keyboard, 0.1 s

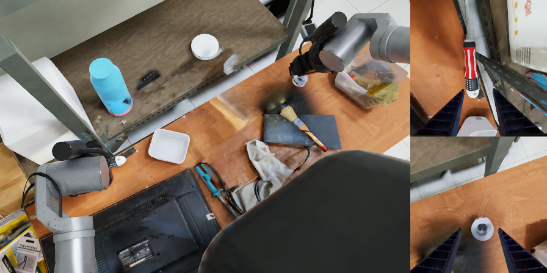R 298 864 524, -10 93 37, 97 1 24, 63. L -274 859 237, -12 92 36, -27 -38 88, 48. Camera 922, 0 94 34, 100 0 0

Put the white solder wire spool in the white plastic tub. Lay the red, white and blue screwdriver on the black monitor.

R> d2 w1 L> d2 w1 x1
